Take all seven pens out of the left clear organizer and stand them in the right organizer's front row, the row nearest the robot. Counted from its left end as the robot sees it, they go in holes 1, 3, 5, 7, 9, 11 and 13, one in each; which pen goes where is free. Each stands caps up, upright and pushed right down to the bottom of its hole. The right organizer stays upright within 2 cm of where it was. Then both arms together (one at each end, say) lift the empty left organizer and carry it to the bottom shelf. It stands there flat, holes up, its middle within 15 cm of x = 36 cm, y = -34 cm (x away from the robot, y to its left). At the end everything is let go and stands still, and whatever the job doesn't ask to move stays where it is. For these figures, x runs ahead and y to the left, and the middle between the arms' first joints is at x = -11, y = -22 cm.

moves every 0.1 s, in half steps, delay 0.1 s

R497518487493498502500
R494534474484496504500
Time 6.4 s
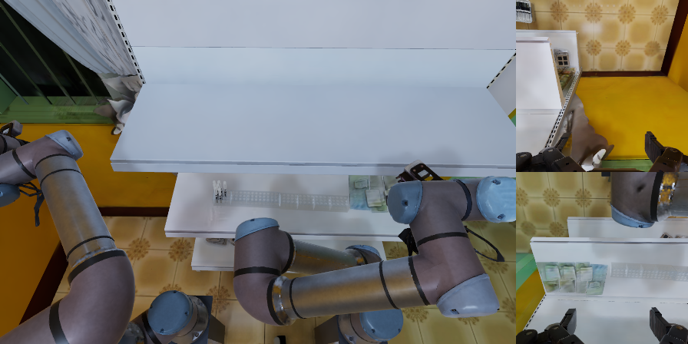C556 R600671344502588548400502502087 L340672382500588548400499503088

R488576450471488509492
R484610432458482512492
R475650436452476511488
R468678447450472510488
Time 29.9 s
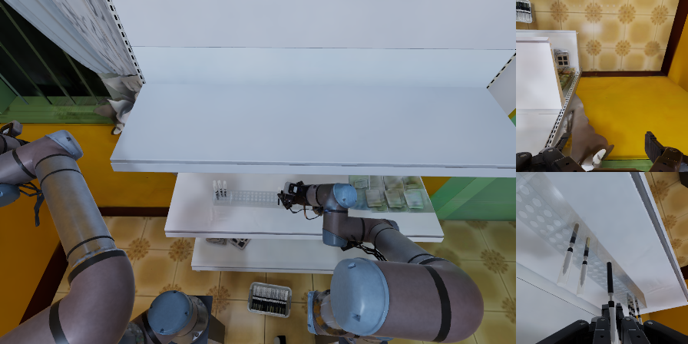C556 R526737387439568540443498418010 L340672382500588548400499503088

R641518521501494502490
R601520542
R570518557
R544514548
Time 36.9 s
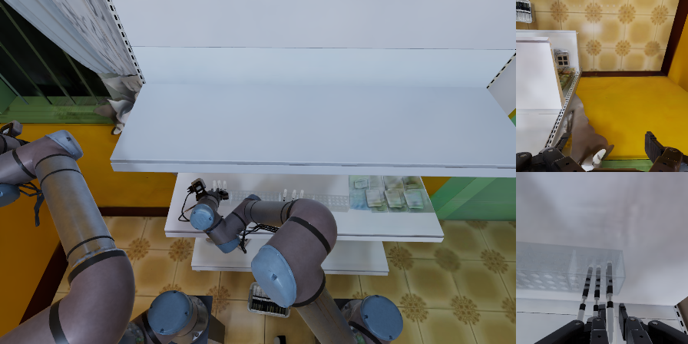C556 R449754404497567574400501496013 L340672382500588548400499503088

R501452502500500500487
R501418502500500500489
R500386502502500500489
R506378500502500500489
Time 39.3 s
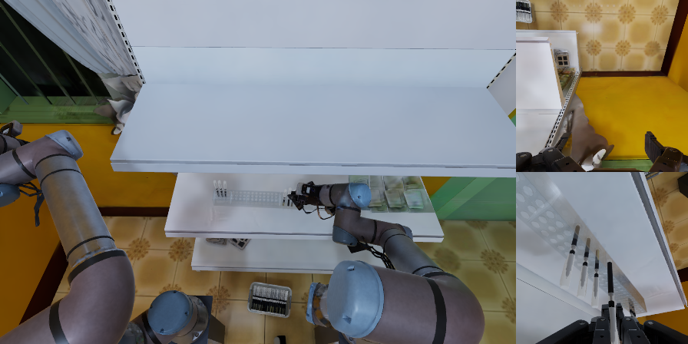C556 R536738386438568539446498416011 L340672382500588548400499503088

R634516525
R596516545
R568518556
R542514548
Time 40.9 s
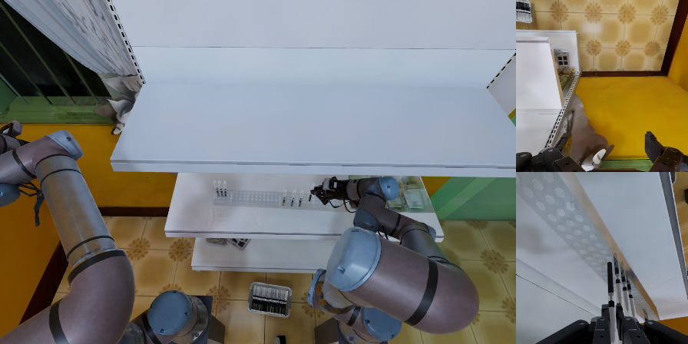C556 R552741394437567539446498416011 L340672382500588548400499503088

R496524499
R496536499
R497548497
R497560497
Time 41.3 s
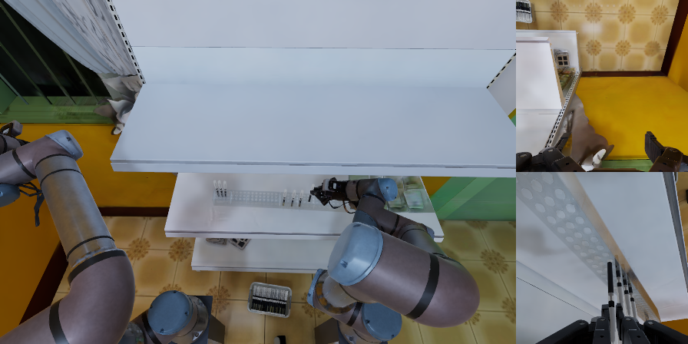C556 R551745394437567539446498416011 L340672382500588548400499503088

R497570497
R497566497
R497562497
R497544497500500500514
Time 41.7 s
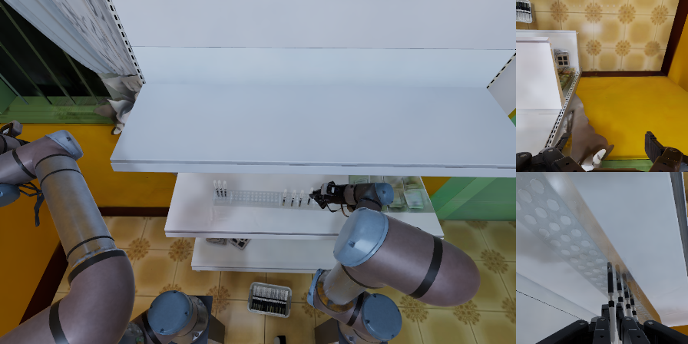C556 R551752394437567539446498416011 L340672382500588548400499503088

R497530497500500500511
R497516497500500500511
R497508497500500500511
R513502481498500501511
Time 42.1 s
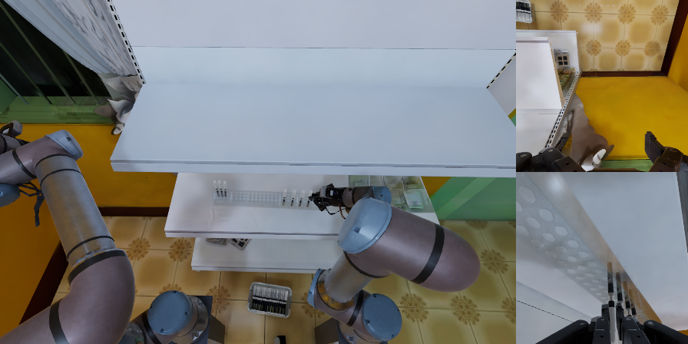C556 R551755394437567539446499416024 L340672382500588548400499503088

R530498464
R526496437
R515492415
R470492422
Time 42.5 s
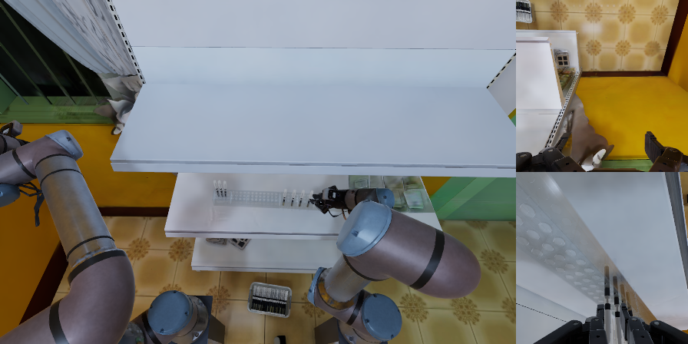C556 R554754388437567539446498416022 L340672382500588548400499503088

R427492438
R374492466
R336490490
R308492507
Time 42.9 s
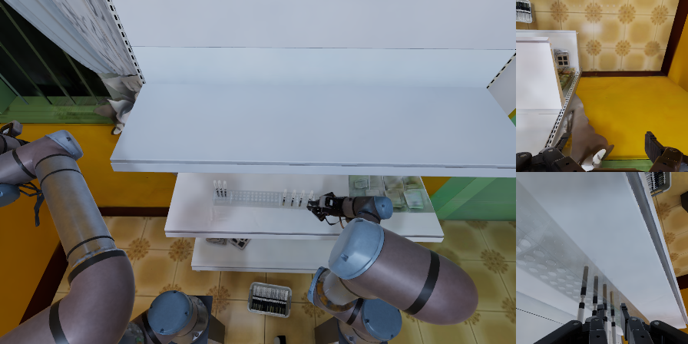C556 R544753383437567539446498416022 L340672382500588548400499503088

R291494518500502500500
R285496528502506500500
R281496536502508500500
R279498543501512502500
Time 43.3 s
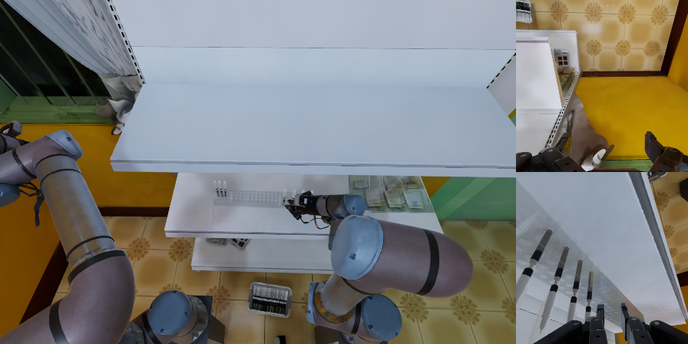C556 R520753386438568539445498416022 L340672382500588548400499503088

R280500548501514502500
R279502550501514502500
R279502552501514502500
R286504555501514502500
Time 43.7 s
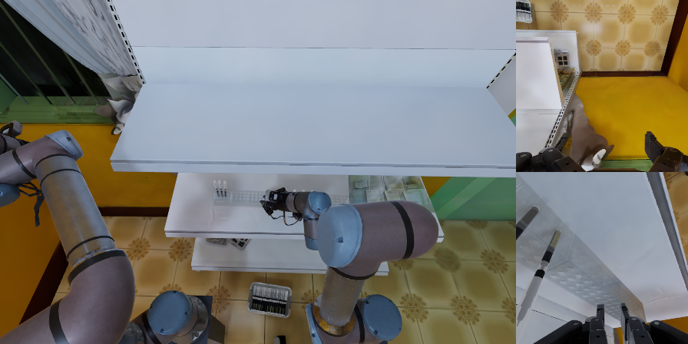C556 R494753392440567543441498419022 L340672382500588548400499503088

R293504559500512502500
R329502558500510502500
R363502554500508502500
R410502539
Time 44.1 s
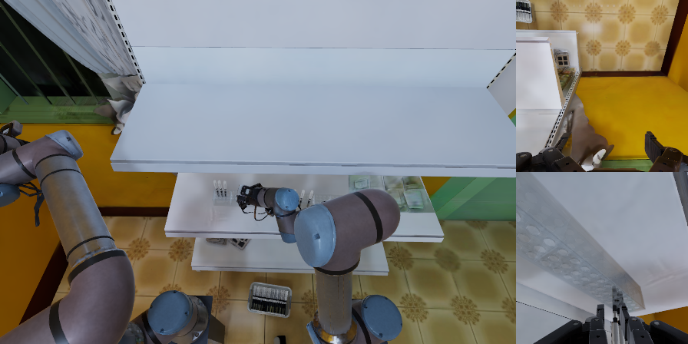C556 R471753399441567546437498422022 L340672382500588548400499503088

R444502525
R469502515
R486502507
R493502502
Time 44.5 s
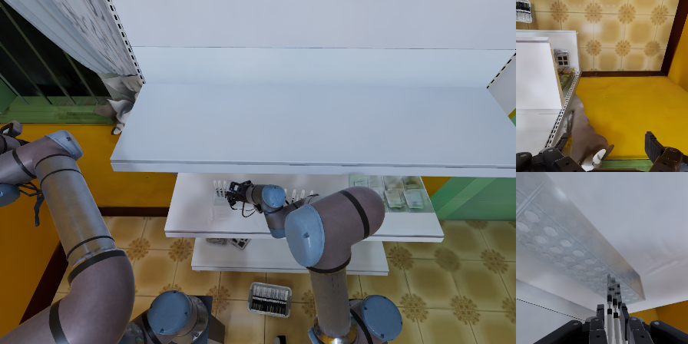C556 R465754402441566546436498423022 L340672382500588548400499503088

R498500501
hold
hold
hold
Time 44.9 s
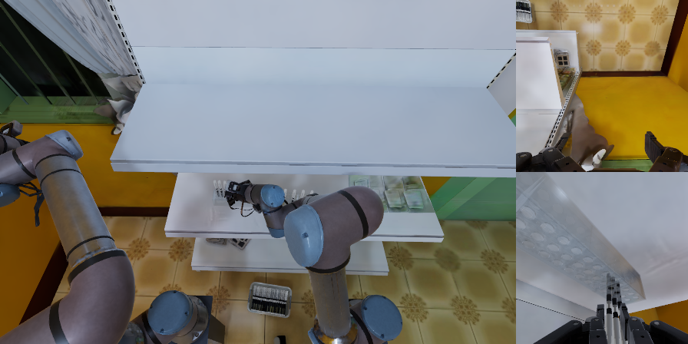C556 R464754402442567546436497423022 L340672382500588548400499503088

hold
R489500512502500507500
R478500523506500516500
R467500531506500516500
R465500534505500514500
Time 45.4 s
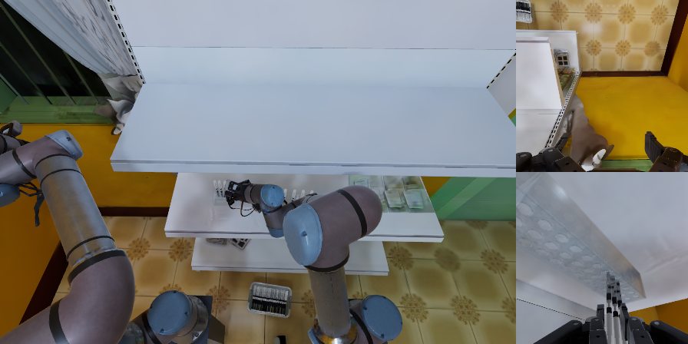C556 R462754404439564547436496423022 L340672382500588548400499503088

R472500528504500509491
R481500518503500505491
R487500509501498502478
R493500504501498502478
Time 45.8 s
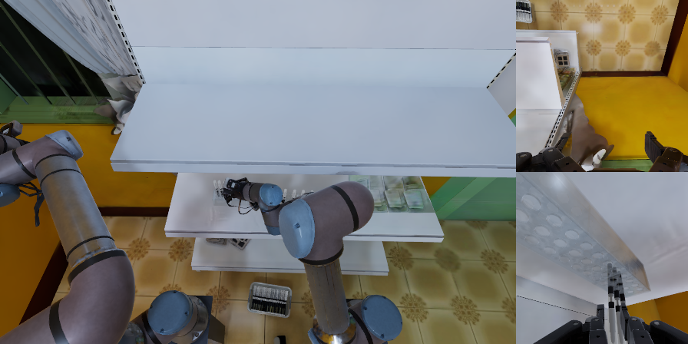C556 R459754407437561548436495423019 L340672382500588548400499503088

R498474501500498502481
R502450500500500500487
R506414501500500500490
R510382501502500500490
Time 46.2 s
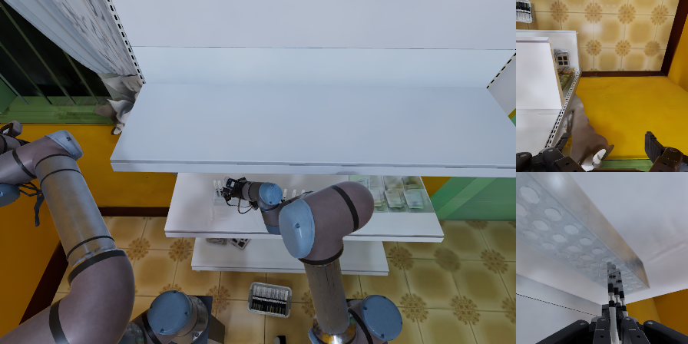C556 R459749407437561548437495423010 L340672382500588548400499503088

R523378500502500500490
R534382496
R576414486
R614446475499498498490
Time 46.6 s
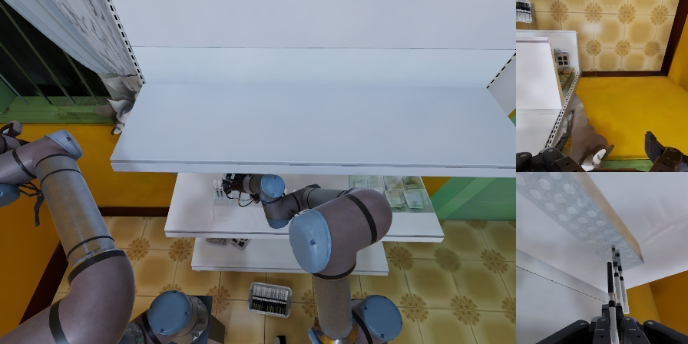C556 R462737407437561548437495423010 L340672382500588548400499503088

R651476456499494496490
R680494440498490493490
R696506428498488491490
R704512417498486491490
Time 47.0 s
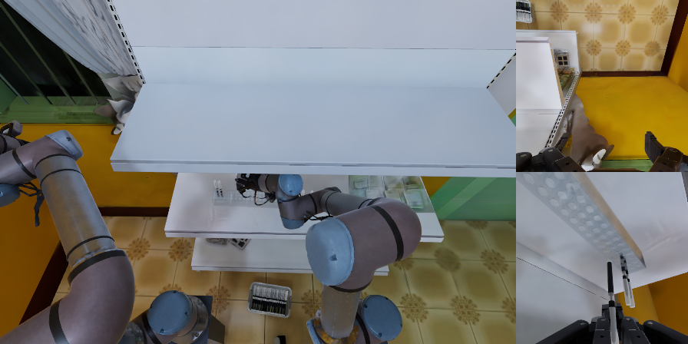C556 R484734401437563545439496421010 L340672382500588548400499503088

R707514414496486491490
R710516413496486491490
R712516421498488491490
R715516431498490493490
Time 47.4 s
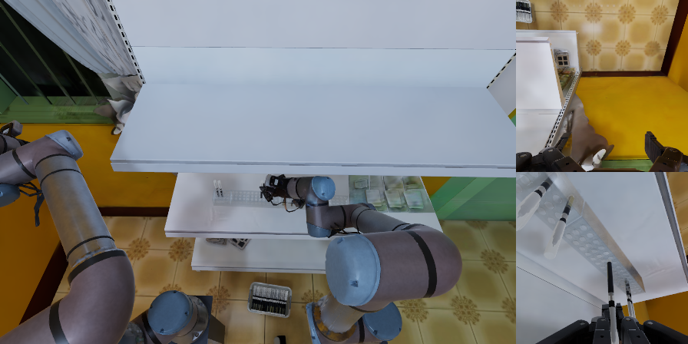C556 R506735393437566541444497417010 L340672382500588548400499503088

R718516444499492496490
R719514456
R717514466
R715512474
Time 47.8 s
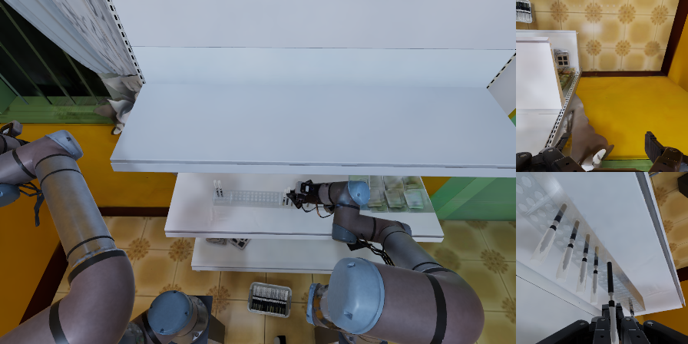C556 R533737387437568538446498416010 L340672382500588548400499503088

R684514497
R654516520
R613516543
R578520557
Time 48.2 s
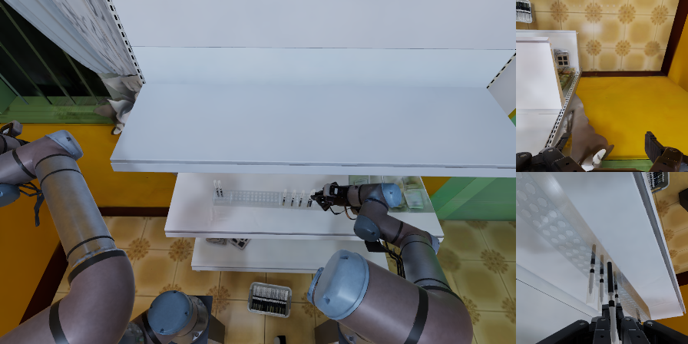C556 R554739387437567538447498416010 L340672382500588548400499503088

R548516547
R529512534
R515506520
R508504510
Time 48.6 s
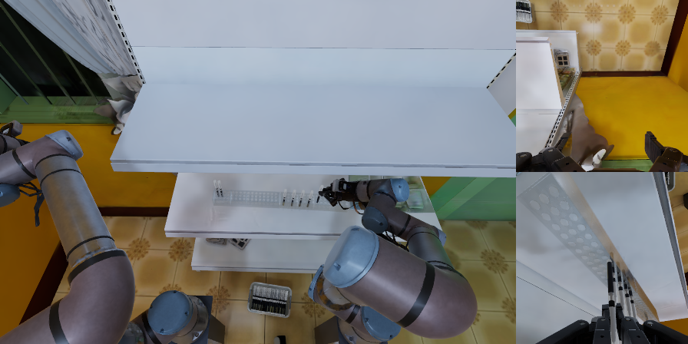C556 R560741393437567538447498416010 L340672382500588548400499503088

R503502505
hold
hold
hold
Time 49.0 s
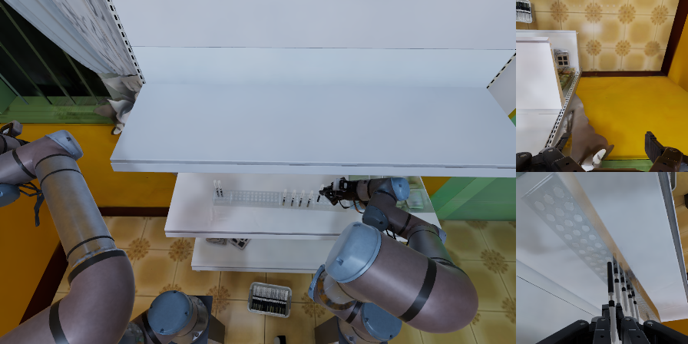C556 R560741393437567538447498416010 L340672382500588548400499503088

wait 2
R500504500
R500508502
R500514502
R498522500
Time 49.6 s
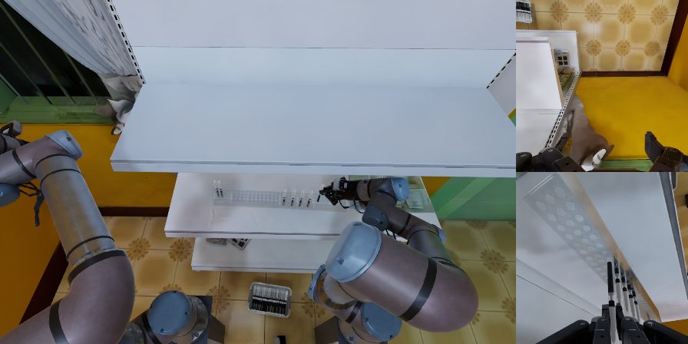C556 R561742394437567539446498416010 L340672382500588548400499503088

R498534500
R496546499
R496560499
R497568497
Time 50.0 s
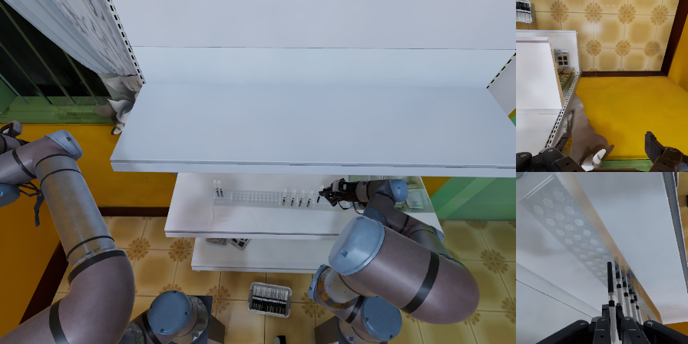C556 R560746394437567539446498416010 L340672382500588548400499503088

R497566497
R497560497
R497544497500500500514
R499528498500500500512
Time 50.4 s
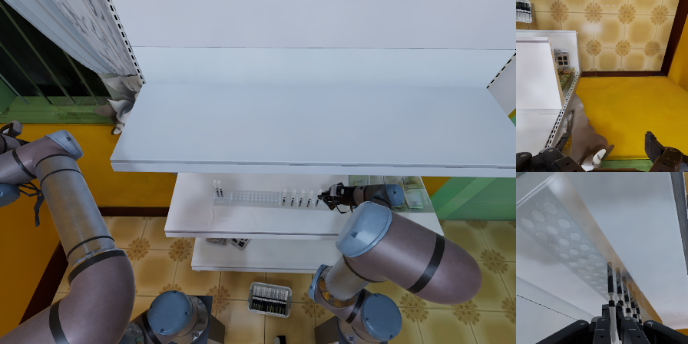C556 R560753394437567539446498416010 L340672382500588548400499503088

R499516498500500500512
R499508498500500500512
R515502481500500500512
R532498465
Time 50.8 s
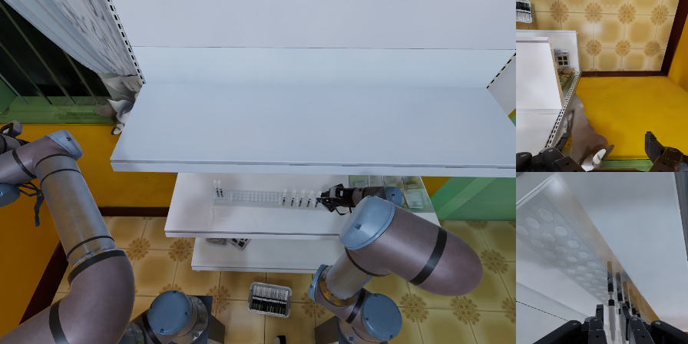C556 R561755393437567539446499416022 L340672382500588548400499503088

R526494438
R515492415
R470492422
R427492438
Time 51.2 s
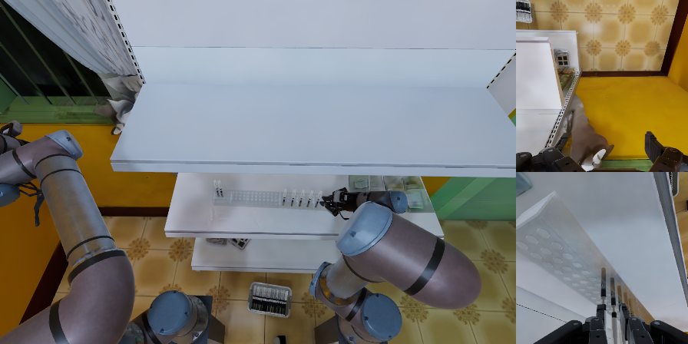C556 R562754385437567539446499416022 L340672382500588548400499503088

R375492464
R334492487
R307490505
R290492513
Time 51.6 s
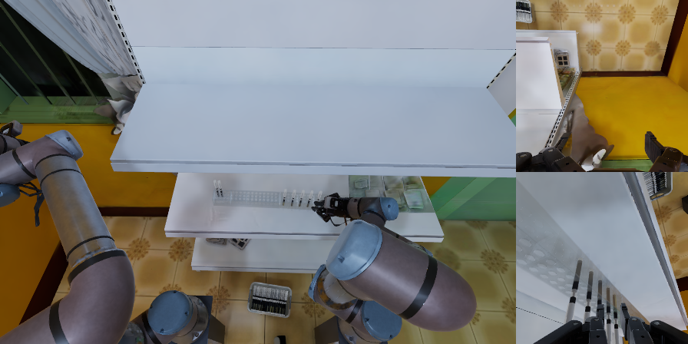C556 R545753383437568539446499416022 L340672382500588548400499503088

R283492520500502502500
R279494525
R279496533500506502500
R278498539501510502500
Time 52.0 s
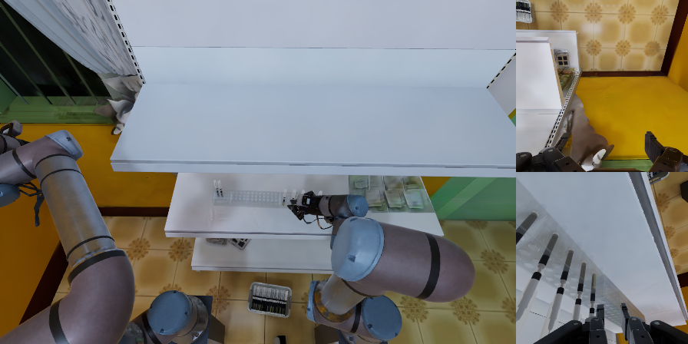C556 R522753386437568539446498416022 L340672382500588548400499503088

R277500543501512502500
R278502547501514502500
R278502547501514502500
R279504550501514502500
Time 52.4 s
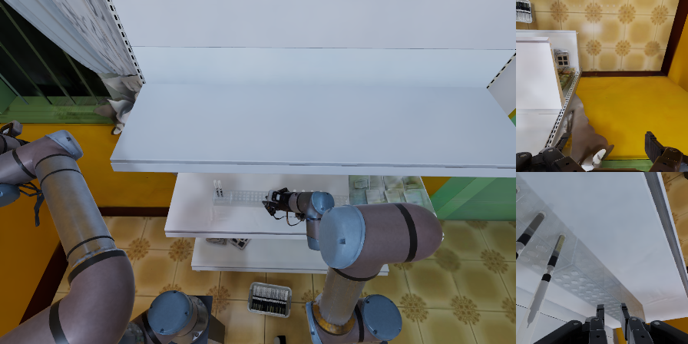C556 R493753392440567542441498419022 L340672382500588548400499503088

R286504553501512502500
R294504557500512502500
R329502556500508502500
R361502552500506502500
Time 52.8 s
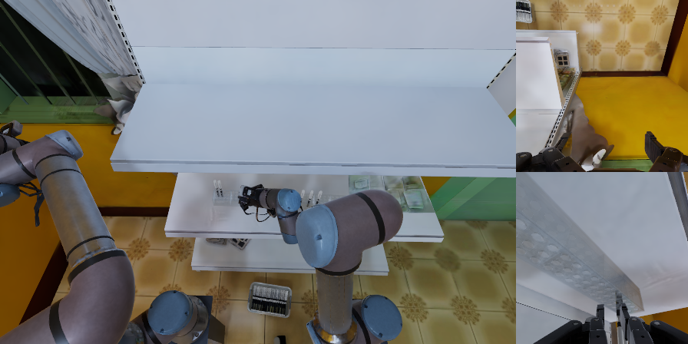C556 R471754398441567545438498422022 L340672382500588548400499503088

R408502537
R444500525
R470500513
R486500507
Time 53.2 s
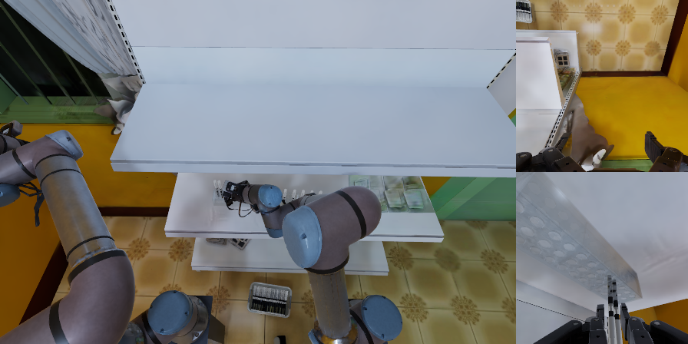C556 R461754402441566546437497423022 L340672382500588548400499503088

R493500504
R496502501
R498502501
hold
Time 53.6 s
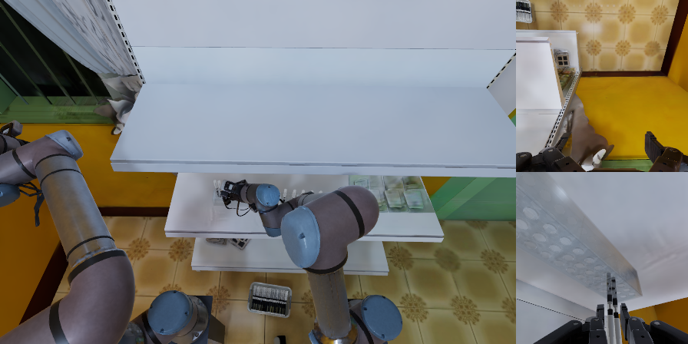C556 R460754403441566546437497423022 L340672382500588548400499503088

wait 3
R487500511
R473500524501500502500
R464500530
R458500535
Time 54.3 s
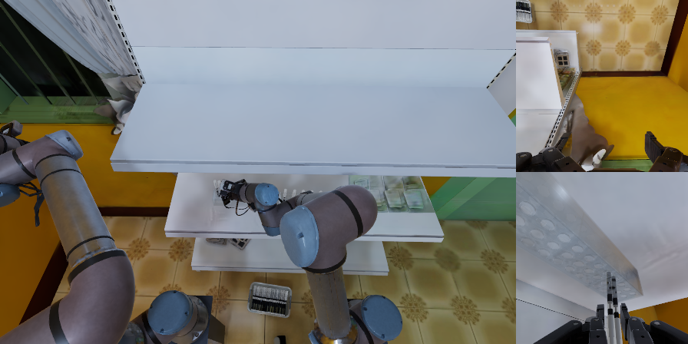C556 R458754404441566546437497423022 L340672382500588548400499503088

R466500527501500502491
R477500519502500500491
R487500511502500500478
R492498506500500500478
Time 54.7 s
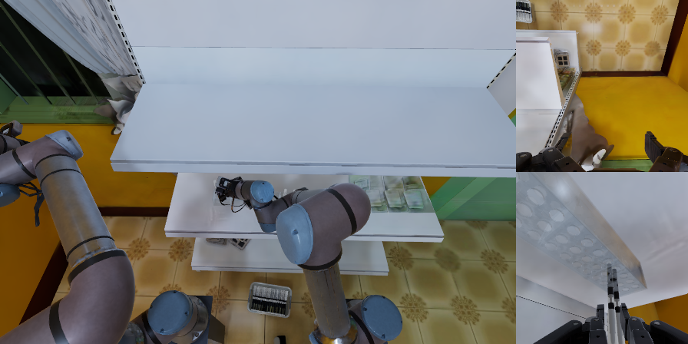C556 R454754407441566547437497423019 L340672382500588548400499503088

R497472503500500500481
R500446502500500500487
R502410500500500500490
R504378501502500500490
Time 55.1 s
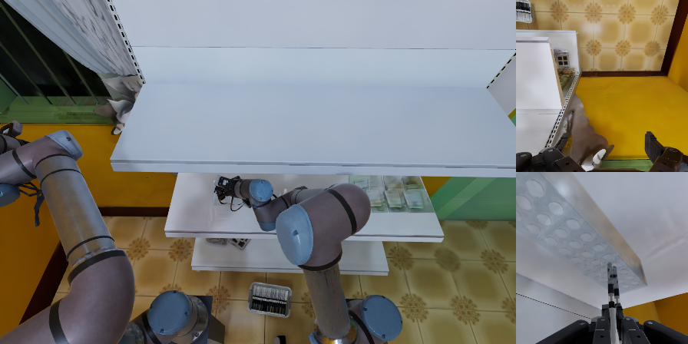C556 R454751408441566546437497423010 L340672382500588548400499503088

R516376500502500500490
R530382497
R573414488
R611444478
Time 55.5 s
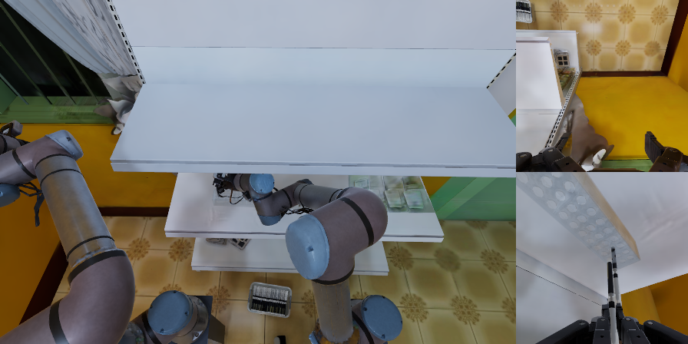C556 R456737408441566547437498423010 L340672382500588548400499503088

R652474460500496500490
R681492445498492500490
R699504432499490498490
R709510423499488498490
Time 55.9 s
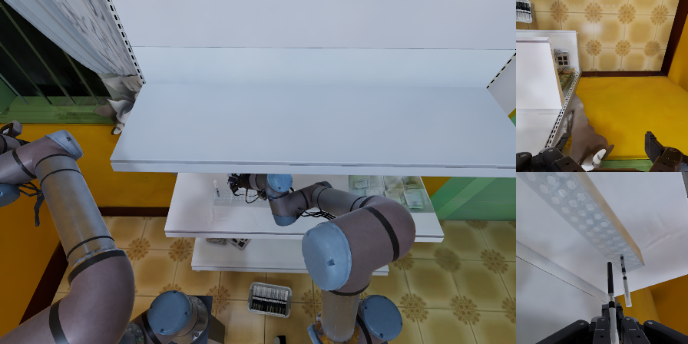C556 R475734403440566545438497422010 L340672382500588548400499503088

R713512417499488498490
R715514416500488498490
R716514420500490498490
R716514427500490498490
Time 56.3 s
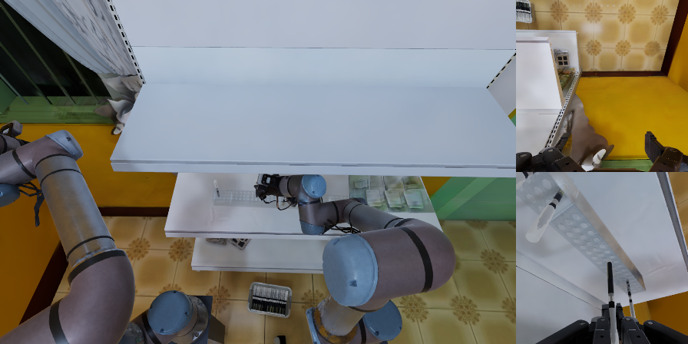C556 R501735394439567542442498419010 L340672382500588548400499503088

R717512439500492500490
R721512450
R722510461
R725510468
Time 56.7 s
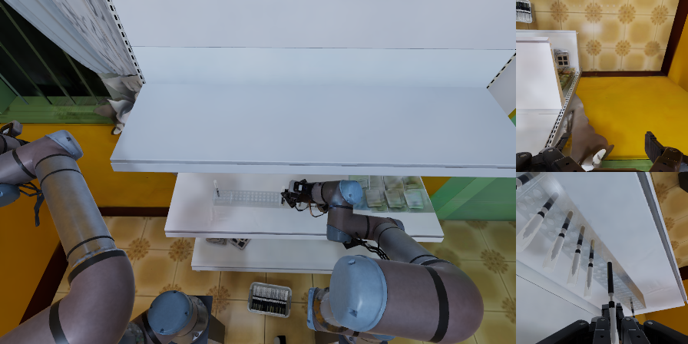C556 R528737388438568539445498417010 L340672382500588548400499503088

R721510473
R718510477
R688512500
R660512522
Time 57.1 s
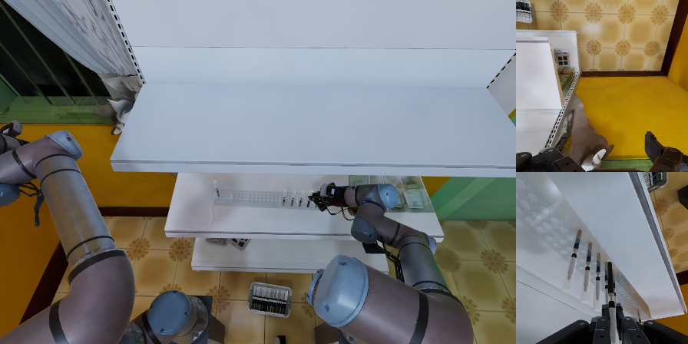C556 R554739385438568539445497416010 L340672382500588548400499503088

R615514543
R580518557
R550516548
R528512536
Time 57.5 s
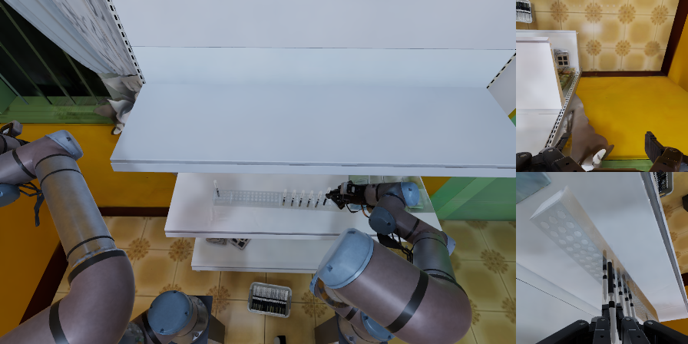C556 R568741391437567539445497417010 L340672382500588548400499503088

R515506520
R508502510
R503500505
hold
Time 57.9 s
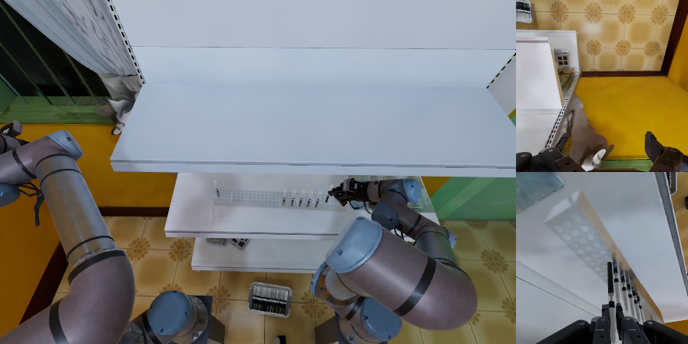C556 R569741393437567539445498417010 L340672382500588548400499503088

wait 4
R500506500
R500512500501500502490
R500518500
R499526498
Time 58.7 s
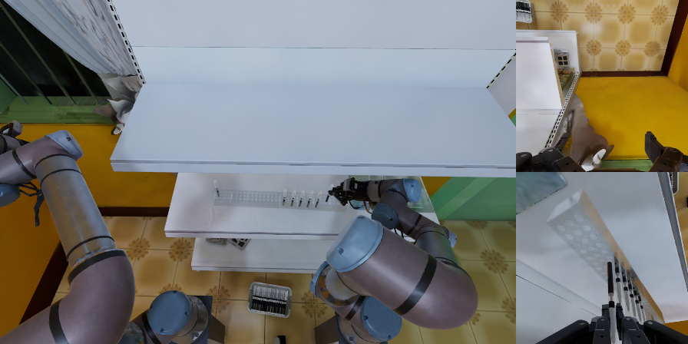C556 R569742393437567540445498416010 L340672382500588548400499503088

R499522498
R499516498
R500510498
R500506498
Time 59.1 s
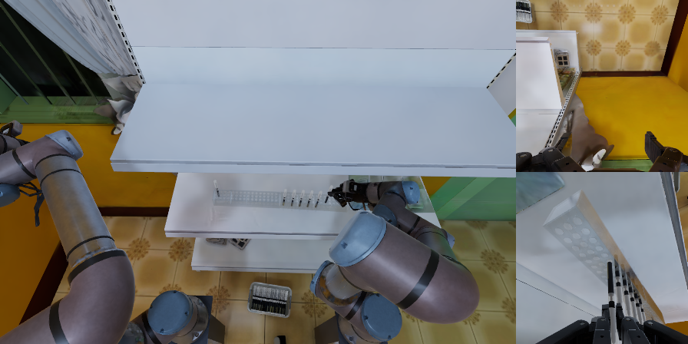C556 R569744393437566540445498416010 L340672382500588548400499503088

R500504498
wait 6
R500512500
R500524500
R500546500
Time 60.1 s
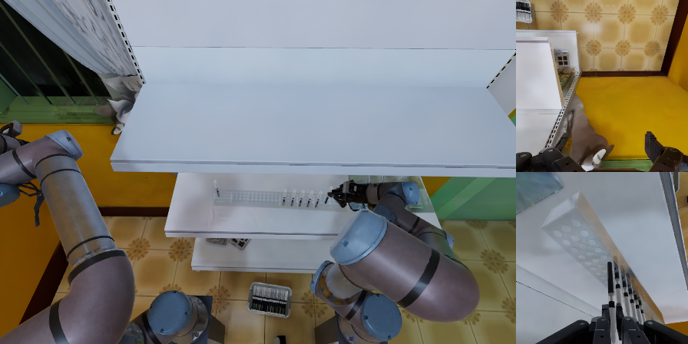C556 R569746393437566540445498417010 L340672382500588548400499503088

R498564500
R498566500
R498562500
R498544500500500500514
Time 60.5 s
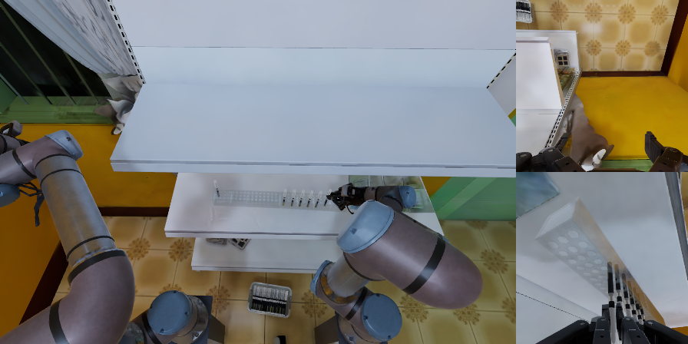C556 R569752393437566540445498417010 L340672382500588548400499503088

R498528500500500500512
R498516500500500500512
R498508500500500500512
R515500483500500500512
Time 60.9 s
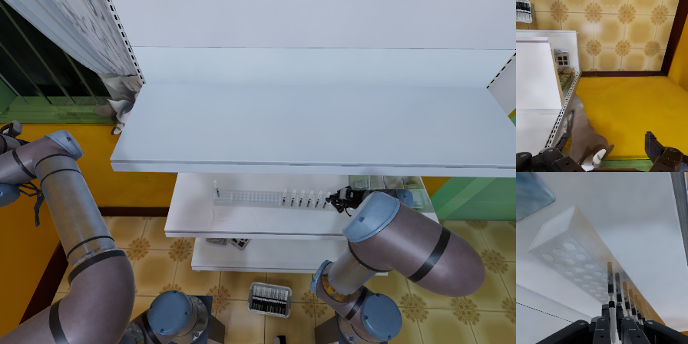C556 R569756393437566540445498417023 L340672382500588548400499503088

R532494465
R526490438
R515486415
R465486425
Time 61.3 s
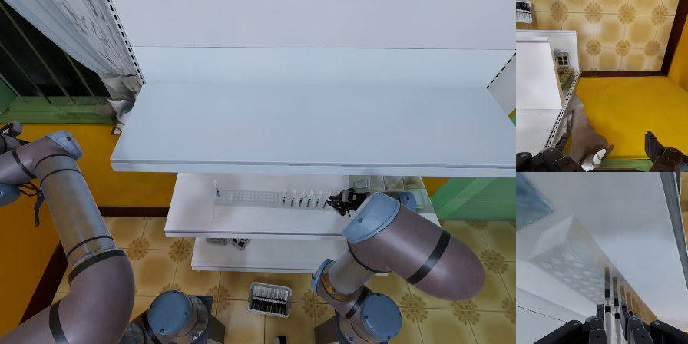C556 R572756388437566540445498417022 L340672382500588548400499503088

R418488442
R365488470
R325488491
R303488506
